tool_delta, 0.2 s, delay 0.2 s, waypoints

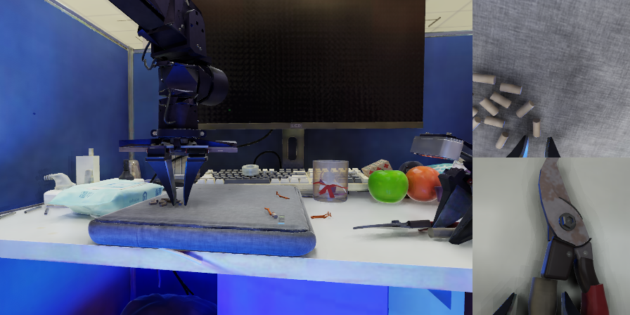R 280 107 389, -62 79 6, 5 -3 100, 27. L -84 74 443, -1 100 4, 100 0 8, 14. Camera 121, 0 3 100, 100 0 0

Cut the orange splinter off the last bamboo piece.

R501500484500501501499 L496506486500500500501
